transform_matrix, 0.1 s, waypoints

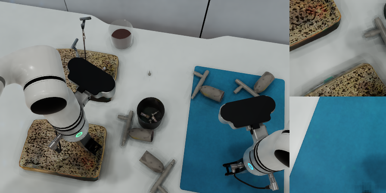R 327 -160 20, 10 4 -99, 35 -94 0, 2. L 310 181 41, 4 -2 -100, -42 -91 0, 17. Camera 114 10 775, 42 8 -90, 19 -98 0
right matrix: 0.930 0.354 0.098 0.327 0.352 -0.935 0.037 -0.160 0.105 0.000 -0.994 0.020; gripper: 0.002
left matrix: 0.907 -0.420 0.044 0.310 -0.419 -0.908 -0.018 0.181 0.048 -0.003 -0.999 0.041; gripper: 0.017

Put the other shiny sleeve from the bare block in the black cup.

right matrix: 0.931 0.353 0.094 0.326 0.352 -0.936 0.029 -0.160 0.098 0.006 -0.995 0.021; gripper: 0.000
left matrix: 0.912 -0.407 0.052 0.312 -0.406 -0.913 -0.023 0.181 0.057 0.000 -0.998 0.040; gripper: 0.018
